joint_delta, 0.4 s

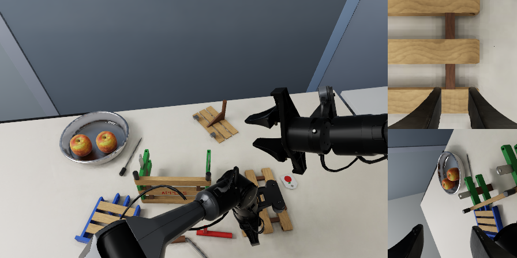R joints 13 69 -78 35 65 52, 298 -141 375, 58 61 -53, -43 -33 -84, 44. L joints -53 137 -111 -15 54 37, 246 -179 47, 0 -35 -94, -100 -2 1, 27. Camera 0 7 746, 65 -7 -76, -10 -99 0

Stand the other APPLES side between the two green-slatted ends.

R500500500500500500501 L500500500501490499499
